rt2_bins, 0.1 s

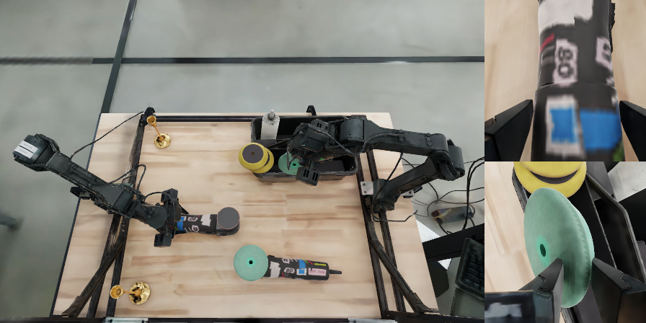R 94 -173 227, 29 29 -91, 93 -31 20, 19. L -70 213 47, -3 -64 -76, -100 3 2, 62. Camera -304 6 1040, 42 1 -91, 0 -100 -1

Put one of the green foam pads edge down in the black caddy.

0 131 125 128 125 123 131 255 128 128 128 128 128 128 102
